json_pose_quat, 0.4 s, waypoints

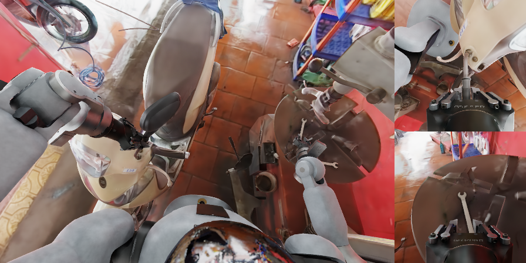R 484 -450 48, 71 -28 -64, -42 -91 -6, 31. L 257 214 391, 7 -33 -94, 85 52 -12, 19. Camera 95 34 962, 36 4 -93, 12 -99 0
{"right": {"position": [0.484, -0.450, 0.048], "rotation": [0.063, 0.882, -0.206, 0.420], "gripper": 0.031}, "left": {"position": [0.257, 0.214, 0.391], "rotation": [0.114, 0.472, 0.864, -0.131], "gripper": 0.019}}

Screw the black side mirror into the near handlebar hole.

{"right": {"gripper": 0.032}, "left": {"position": [0.242, 0.202, 0.386], "rotation": [0.082, 0.605, 0.781, -0.132], "gripper": 0.000}}
